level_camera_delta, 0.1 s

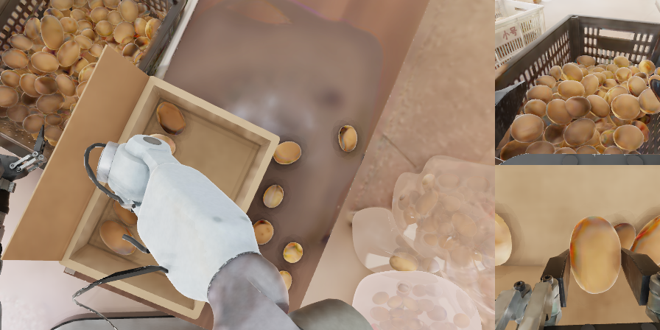R -110 895 -46, -13 98 -16, -26 -19 -95, 44. L -362 898 106, 16 27 95, 99 0 -17, 101. Camera 1000, 12 99 2, 99 -12 0

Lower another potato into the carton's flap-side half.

R488531506502495500488
